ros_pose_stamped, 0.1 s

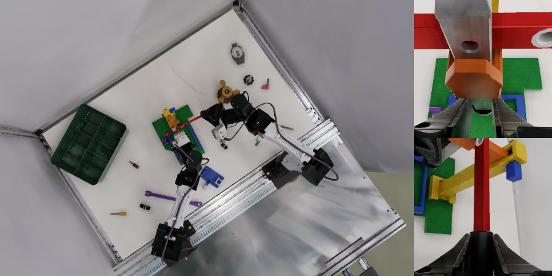R 361 -109 238, 42 84 -35, 73 -8 68, 20. L 372 19 154, 95 -12 -28, -12 -99 2, 16. Camera 205 -15 1425, 6 -4 -100, -56 -83 0
right_pose: {position: {x: 0.3608, y: -0.1093, z: 0.2376}, orientation: {x: -0.469, y: -0.675, z: -0.564, w: 0.083}}
right_gripper: {position: 0.0200}
left_pose: {position: {x: 0.3717, y: 0.0193, z: 0.1539}, orientation: {x: 0.798, y: -0.042, z: 0.599, w: 0.044}}
left_gripper: {position: 0.0160}

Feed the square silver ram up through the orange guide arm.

right_pose: {position: {x: 0.3655, y: -0.1014, z: 0.2455}, orientation: {x: -0.438, y: -0.690, z: -0.568, w: 0.100}}
right_gripper: {position: 0.0000}
left_pose: {position: {x: 0.3722, y: 0.0183, z: 0.1533}, orientation: {x: 0.798, y: -0.044, z: 0.599, w: 0.046}}
left_gripper: {position: 0.0102}
